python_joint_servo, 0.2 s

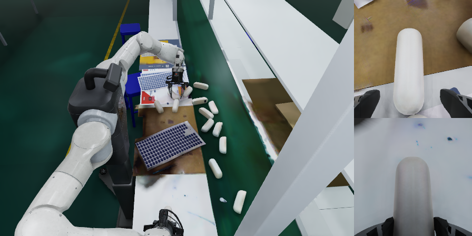R joints -6 19 -22 -108 30 -10 61, 224 -352 58, 11 60 -79, 98 -18 1, 34. L joints 159 26 -105 -55 -63 -53 -76, 321 451 54, -12 -59 -80, -98 21 0, 57. Camera 245 -683 995, 5 70 -71, 100 -7 0
right.servo_j([-0.113, 0.340, -0.376, -1.879, 0.526, -0.182, 1.058])
right.gripper.move(0.034)
left.servo_j([2.770, 0.459, -1.837, -0.957, -1.101, -0.917, -1.329])
left.gripper.move(0.057)

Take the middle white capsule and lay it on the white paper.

right.servo_j([-0.115, 0.336, -0.382, -1.875, 0.524, -0.187, 1.050])
right.gripper.move(0.023)
left.servo_j([2.774, 0.461, -1.836, -0.969, -1.085, -0.916, -1.302])
left.gripper.move(0.056)
